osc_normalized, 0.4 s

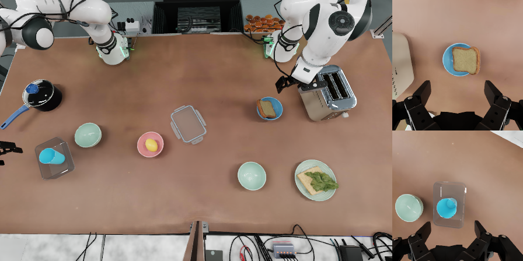R 696 -777 226, -7 13 -99, 53 -83 -15, 89. L 410 407 273, 0 1 -100, 17 -99 -1, 88. Camera 859 21 1038, -32 -2 -95, 0 100 -2

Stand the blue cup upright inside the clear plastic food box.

[0.004, -0.001, 0.003, 0.000, 0.000, 0.000, -0.99, 0.000, 0.000, 0.000, 0.000, 0.000, 0.000, -0.99]
